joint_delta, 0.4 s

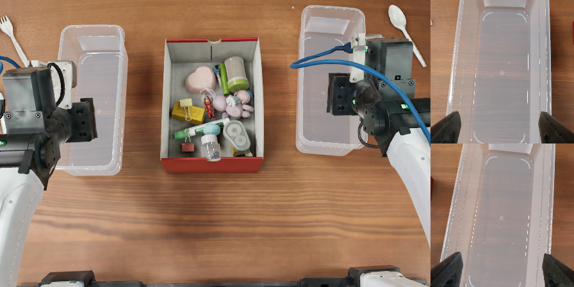R joints 4 80 60 -34 2 1, 367 -238 176, 59 0 -81, 1 -100 1, 60. L joints 1 71 54 -37 0 0, 325 259 177, 58 2 -81, 4 -100 0, 60. Camera 26 10 906, 31 0 -95, -1 -100 0

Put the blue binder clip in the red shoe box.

R491492497490484488501 L500500500500500500501
